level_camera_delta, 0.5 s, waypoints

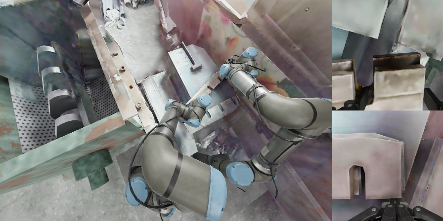R 577 862 546, 5 100 5, 70 -7 72, 1. L 214 893 245, -13 99 2, -70 -7 -71, 88. Camera 895, 6 96 27, 100 -6 0

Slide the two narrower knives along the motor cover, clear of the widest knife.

R501500497500501500499 L502499495500502500499
